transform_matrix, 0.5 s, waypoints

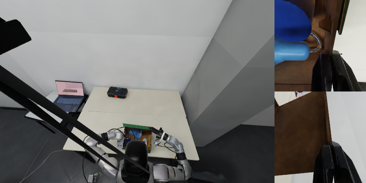R 268 -96 270, 47 88 1, -1 0 100, 2. L 269 124 91, 35 -3 -94, 8 100 0, 2. Camera -79 -15 1034, 69 4 -72, 5 -100 0
right matrix: -0.883 -0.010 0.470 0.268 0.470 -0.004 0.883 -0.096 -0.007 1.000 0.008 0.270; gripper: 0.002
left matrix: -0.934 0.076 0.350 0.269 0.070 0.997 -0.028 0.124 -0.351 -0.002 -0.936 0.091; gripper: 0.002

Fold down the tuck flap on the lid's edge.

right matrix: -0.805 -0.406 0.432 0.265 0.460 0.032 0.887 -0.096 -0.374 0.913 0.161 0.260; gripper: 0.000
left matrix: -0.936 0.075 0.345 0.267 0.071 0.997 -0.025 0.125 -0.346 0.001 -0.938 0.090; gripper: 0.000
